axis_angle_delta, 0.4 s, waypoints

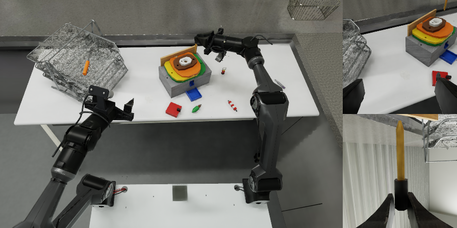R 575 -94 267, 50 84 -22, -85 52 3, 14. L 251 207 293, 84 -27 -46, -32 -95 -2, 84. Camera -141 47 895, 49 -2 -87, -3 -100 1

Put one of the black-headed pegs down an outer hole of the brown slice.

right position: -0.2 0.1 -1.8; rotation: 0.48 -0.30 0.83 0.6; gripper: 0.0
left position: 0.0 0.0 0.0; rotation: 0.31 0.94 -0.11 0.7
